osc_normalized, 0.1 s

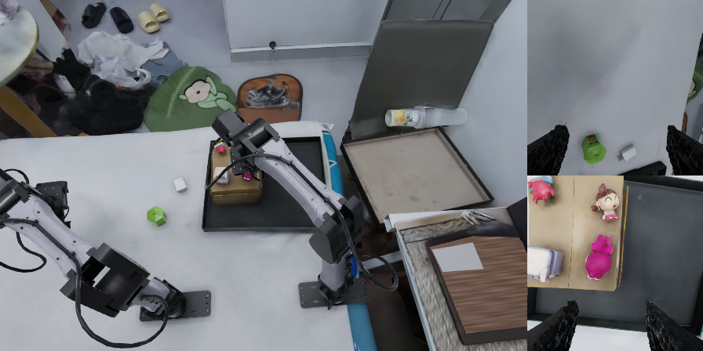R 326 -24 224, 36 -2 -93, 4 -100 4, 55. L 238 476 227, 40 18 -90, 91 4 42, 78. Camera -111 -38 959, 48 -2 -88, -8 -100 -2

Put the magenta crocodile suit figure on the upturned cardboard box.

done
